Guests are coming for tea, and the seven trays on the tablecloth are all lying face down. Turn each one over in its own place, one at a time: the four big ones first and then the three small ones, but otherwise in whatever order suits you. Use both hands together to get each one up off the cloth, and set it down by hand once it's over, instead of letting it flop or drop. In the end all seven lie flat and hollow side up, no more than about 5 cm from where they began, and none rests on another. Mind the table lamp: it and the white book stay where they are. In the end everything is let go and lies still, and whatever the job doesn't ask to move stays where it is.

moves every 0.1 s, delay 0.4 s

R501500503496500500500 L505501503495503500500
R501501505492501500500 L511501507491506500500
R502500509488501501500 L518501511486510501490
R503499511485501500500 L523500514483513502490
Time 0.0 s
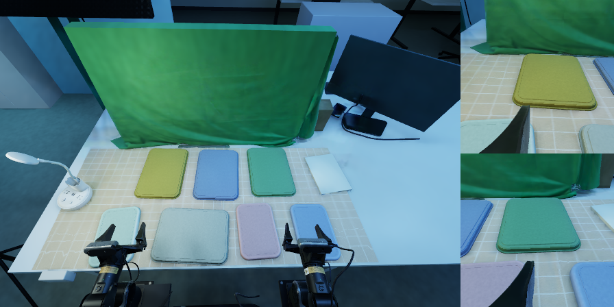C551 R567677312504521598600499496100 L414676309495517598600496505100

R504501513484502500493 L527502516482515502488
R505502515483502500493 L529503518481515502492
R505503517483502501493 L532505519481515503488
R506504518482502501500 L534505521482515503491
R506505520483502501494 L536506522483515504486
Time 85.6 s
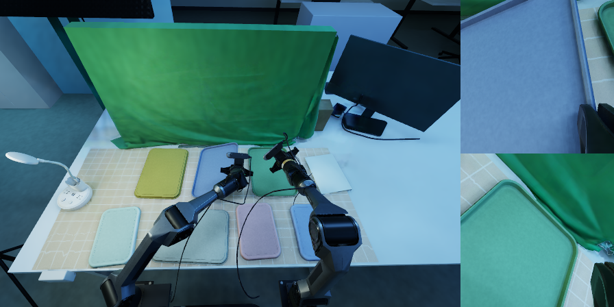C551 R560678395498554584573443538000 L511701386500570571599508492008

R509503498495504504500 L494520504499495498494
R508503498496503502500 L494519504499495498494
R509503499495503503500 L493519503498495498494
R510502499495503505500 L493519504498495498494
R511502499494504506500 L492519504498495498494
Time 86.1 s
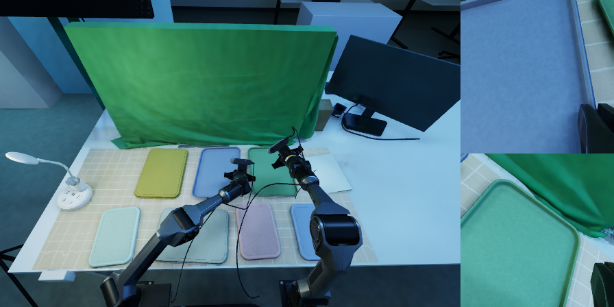C551 R563677395499559580581453536000 L514708386499569572599510492008

R511502499494504506500 L492520504499495498494
R510502499494503506500 L492519504499494498494
R508503498496502504500 L491517503498494498494
R505503498497500501500 L491515503498495498494
R504503498 L491513503498495498494
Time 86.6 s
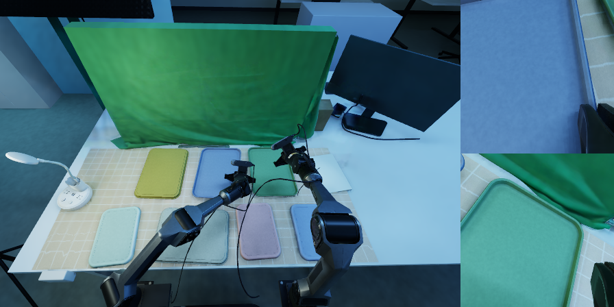C551 R566677396498563577586461533000 L514711386499569572599510491008

R503503498 L491512503498494498494
R504502498 L491512503498494498494
R504502498 L491512503498494498494
R503502499 L491510503498495498494
L492508502498495498494
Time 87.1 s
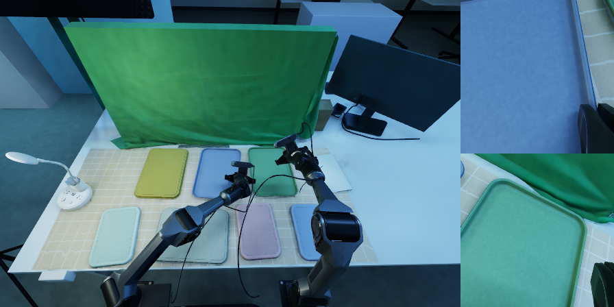C551 R567677396497565576588466533000 L514713386499569572599511491008

L493505501498496498494
L495504501499497499494
L496503500
L498502499
hold
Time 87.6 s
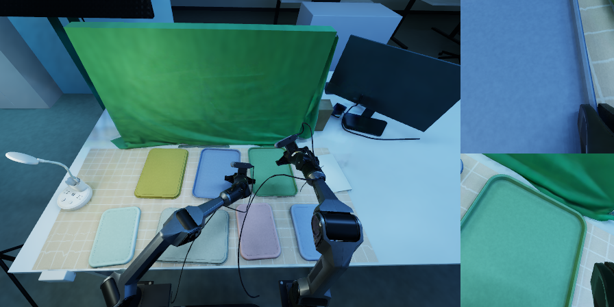C551 R568677395497566575588466533000 L514714386498569572599509494008

hold
hold
hold
hold
hold
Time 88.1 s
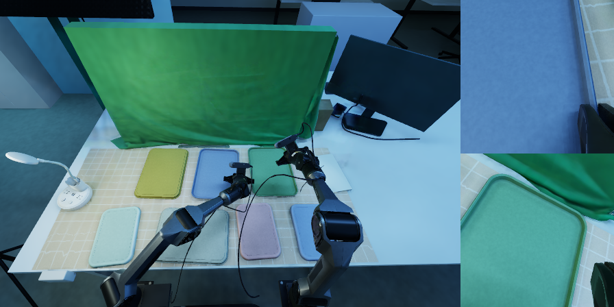C551 R568677395497566575588466533000 L513716386497570571600508496008

hold
R488501499499498501500 L500498500500500500519
R475502497499496501500 L500498500500500500519
R462504495498494502500 L503486502502501500512
R454505494497492503500 L507472504504502500500
R463506494497494503500 L509469503505503499500
R463507493497494503500 L511462503506503498500
R460508493497493503500 L512458502506503498500
R465509494497494503500 L512460501506503499500
R465510493497495503500 L496464500501504502500
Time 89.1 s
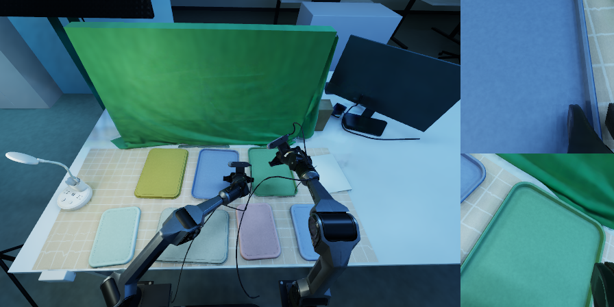C551 R555678394490568573585468542000 L512713388498569572600505499025

R465509493497495503500 L480470500496505504500
R464509494497495504500 L467474502493505506500
R474507495498496503500 L474481503496504505500
R473507495498496503500 L471485504495504505508
R470506495498495503500 L468487502494504505508
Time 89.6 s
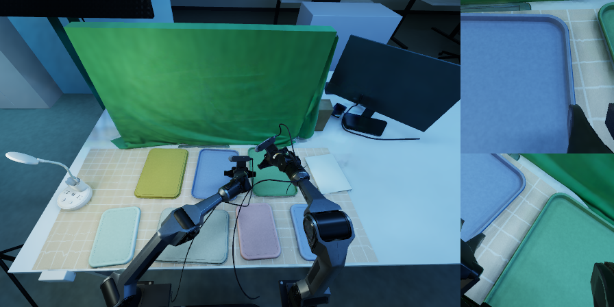C551 R542680392483569570582471549000 L512702388500569573600503498025

R465507495498494503500 L463486501492506506500
R473504496498496502500 L474487502495505504500
R472505496498496502500 L473487502495505504505
R470505495498495503500 L469489501494505504505
R466507495498494503500 L462489500493506504500
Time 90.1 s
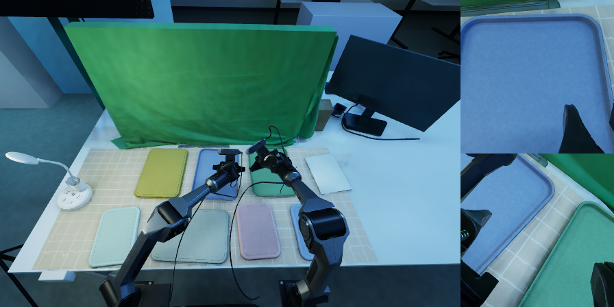C551 R531684391476571567579474556000 L497697389498576565600507496033

R474505496498496502500 L473490500495505503500
R473505495498496502500 L471490501495505502505
R470506495498495502500 L468491500495505501505
R465507494498494503500 L462491499494506501500
R473506495498496503500 L474492500496505501500
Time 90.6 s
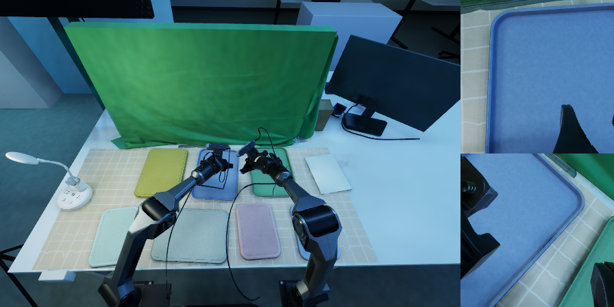C551 R520686389470572563575477562000 L483694390497582557599508493037

R473506494498496503500 L473492501497505501500
R470506494498495502500 L469493500496505500500
R465507494498494502500 L463494499495506499500
R473505495498495502500 L474493500497505500500
R473505494498495502500 L473494500497505499509
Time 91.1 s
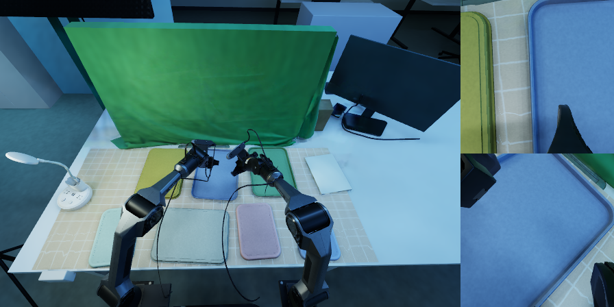C551 R510689388465572559572480567000 L470693390498587549599507492042

R470506494498495503500 L470495499497505499509
R465508494497494503500 L464496497496506498500
R473506494498495502500 L473496499498505499500
R473506494498495502500 L472496499498504499500
R470506494498495502500 L470497498498504498500
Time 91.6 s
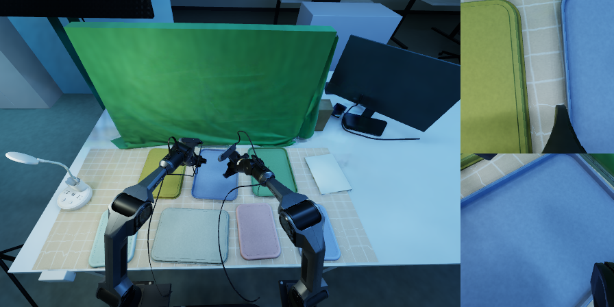C551 R499691387460573556568483571000 L456693389502591542599502489050

R466507494498494503500 L464498497497505497500
R474506493498495502500 L473497498499505498500
R473506493498495502500 L472499498499504497500
R470506493498495502500 L470500497499504497500
R465508493497494502500 L465501497499504496500
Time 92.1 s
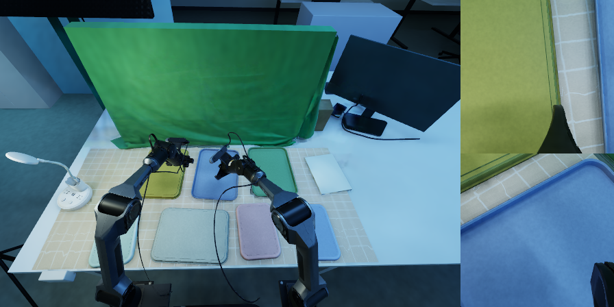C551 R488695386454573551563486577000 L441694388507593537599497490050

R474506493498495502500 L474498498500504497500
R473506492497495502500 L474500497501504497500
R470507493498495503500 L471501497501504496500
R466508493497494503500 L465503496501503495500
R474506493498496502500 L474500499502503497500
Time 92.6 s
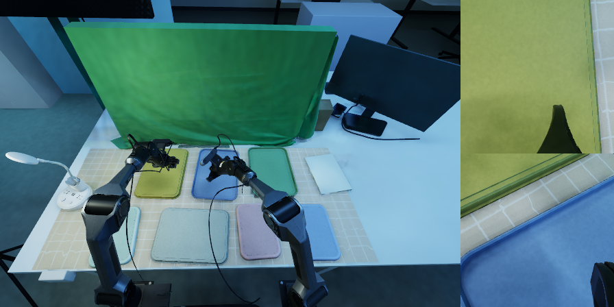C551 R477698384450573546557489581000 L426696386512593534599490491050

R473506491498495502500 L474502498502503497500
R471507492498495502500 L472504498503503496500
R466509492497494503500 L466507496503503495500
R474506492497495502500 L474505498502503497500
R475506492497495502500 L476507499503502497500
